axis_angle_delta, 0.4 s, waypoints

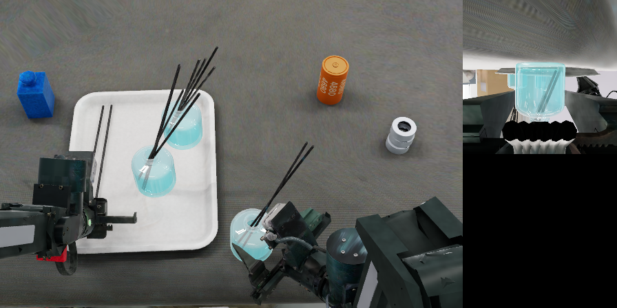R 404 -39 44, 63 72 -27, -76 65 -1, 68. L 446 219 17, 53 -1 -85, 2 100 0, 2. Camera -3 -9 879, 55 1 -83, 1 -100 0

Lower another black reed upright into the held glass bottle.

right position: -0.2 0.0 -0.4; rotation: -0.50 0.87 -0.07 1.1; gripper: 5.5
left position: -3.7 -0.5 4.4; rotation: -0.58 0.53 0.62 10.0; gripper: 0.0
